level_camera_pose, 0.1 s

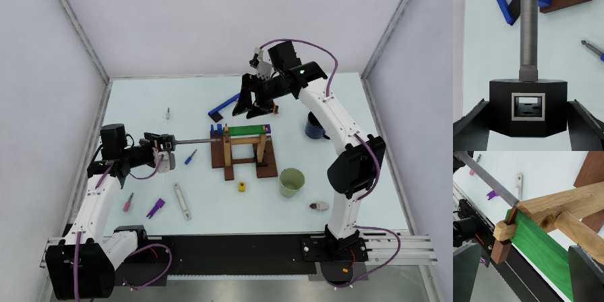R 29 700 540, -74 65 19, 67 67 33, 59. L -209 777 476, 74 43 52, 5 73 -68, 50. Camera 961, -2 87 50, 100 3 0
R507675385426565519567567533059 L448694369574543552505573432050

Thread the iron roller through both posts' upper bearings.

R507675385426565519567567533060 L448694369574543552505573432008
